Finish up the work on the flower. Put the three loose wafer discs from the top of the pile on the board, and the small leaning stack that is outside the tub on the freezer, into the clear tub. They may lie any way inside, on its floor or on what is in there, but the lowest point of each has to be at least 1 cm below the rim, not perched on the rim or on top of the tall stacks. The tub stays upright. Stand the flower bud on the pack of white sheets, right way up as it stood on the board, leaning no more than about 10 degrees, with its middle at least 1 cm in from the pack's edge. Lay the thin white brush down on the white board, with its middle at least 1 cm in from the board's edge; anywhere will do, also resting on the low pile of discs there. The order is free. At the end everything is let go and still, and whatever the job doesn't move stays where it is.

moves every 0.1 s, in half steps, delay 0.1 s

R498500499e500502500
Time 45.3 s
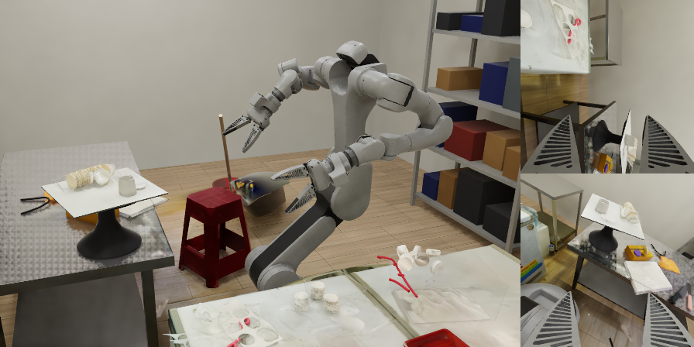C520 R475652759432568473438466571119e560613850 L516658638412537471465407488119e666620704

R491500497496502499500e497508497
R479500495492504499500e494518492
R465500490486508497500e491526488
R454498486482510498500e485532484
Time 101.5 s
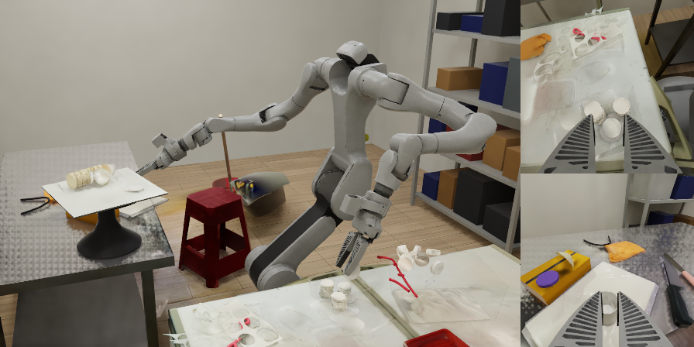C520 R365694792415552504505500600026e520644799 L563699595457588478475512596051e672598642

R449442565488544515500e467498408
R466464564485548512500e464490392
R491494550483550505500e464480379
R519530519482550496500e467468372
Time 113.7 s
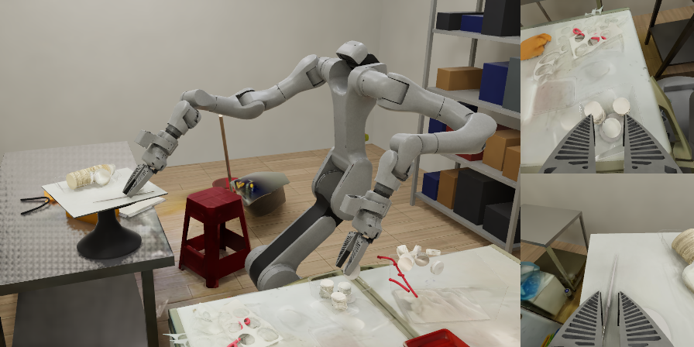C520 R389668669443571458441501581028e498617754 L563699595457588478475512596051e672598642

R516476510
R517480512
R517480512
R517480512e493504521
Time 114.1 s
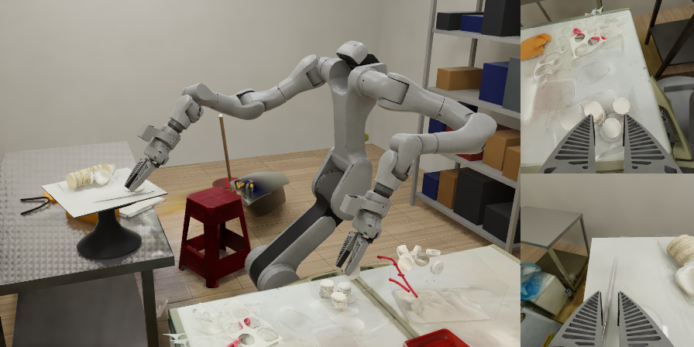C520 R391663671443571458441501581028e497617755 L563699595457588478475512596051e672598642

R518480510e492502523
R509478516
R506484508
R503496503
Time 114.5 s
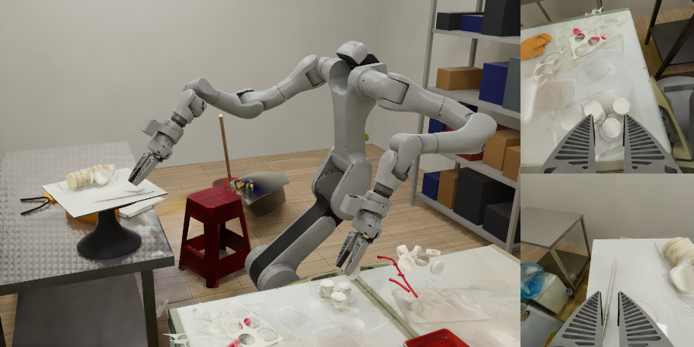C520 R393659672443571458441501581028e497618758 L563699595457588478475512596051e672598642

hold
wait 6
R511500498499496504500 L496496501503498503500
R524500494500492506500 L494494500507496505500
R530504494499492508500 L489492500509496505500
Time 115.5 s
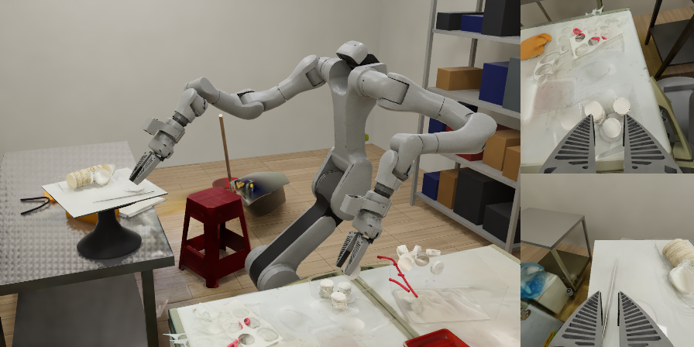C520 R396658672443569456439500579028e497620760 L562698595456587479474510596051e672598642

R532508492501492509500 L487492500509496505500e498492493
R532510492502492507500e502520543 L487494500508496507500e499488491
R531508492502492507500e498514546 L490494499508496507500
R516496502500494511500 L493494502511494506500
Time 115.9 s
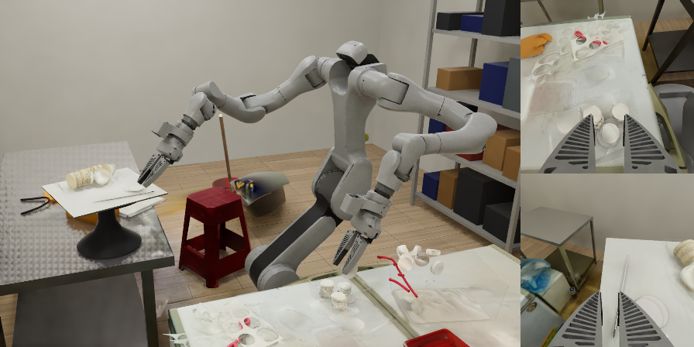C520 R402660670442567453435497576028e499625766 L560697595453587482471504596051e671597642

R511498498499496508500 L493496502507496505500
R519506494500494506500 L491494501505498504500e498490493
R524504492500492506500 L489492500509496505500e497488490
R531506490499490508500e504510537 L492494499509496505500
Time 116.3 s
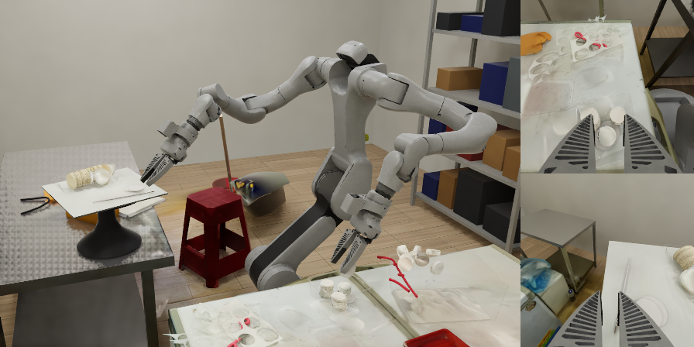C520 R406659669441563450432494573028e499627772 L559696595451586485468498595051e671597641

R531506492501492509500e502508541 L492494499509496505500
R527502495501492509500 L487492502509496505500
R525500494499492508500 L485492499508496507500
R529504491499492508500 L487492500508496507500
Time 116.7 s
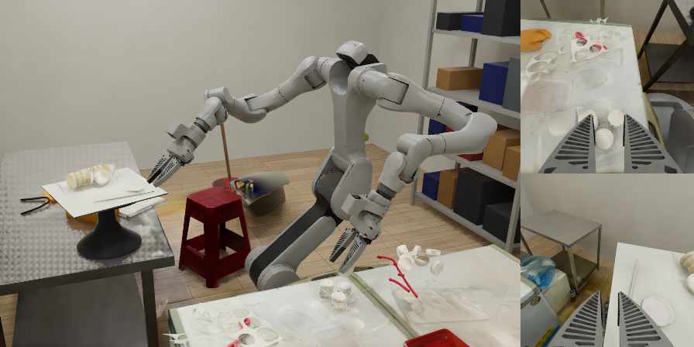C520 R412659668440560447428489569028e500629778 L557695595449585489466492594051e671597640

R522506493500494506500 L490492499507496505500e498490493
R524506492501494504500 L489492500507496505500e499488491
R526506492500492506500 L492494499507496505500
R531506490499490508500 L492494499509496505500
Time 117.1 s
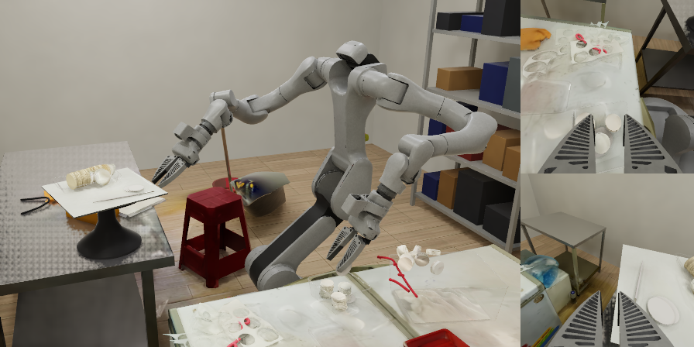C520 R416659667440557444426486565028e502631781 L556694594446584491463486592051e670596639

R531506492501492509500 L487492500508496507500
R531506490501492509500 L485490499508496507500
R531504490499492508500 L485490501510494508500
R533504491499490508500 L487490500510494508500
